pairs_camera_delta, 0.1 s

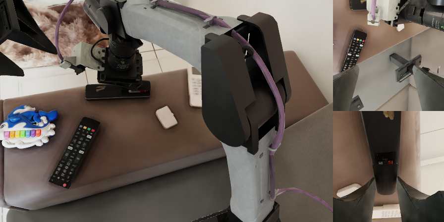R -91 -74 616, -26 40 88, -8 -92 39, 31. L -222 -89 385, 41 2 91, 85 -36 -38, 82. Camera 578, 15 -45 -88

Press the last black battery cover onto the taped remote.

R: position x=-2 y=+0 z=+3 rotation rx=-0.6 ry=-1.2 rz=-2.4 grip=-4 | L: position x=+0 y=+0 z=+0 grip=+1
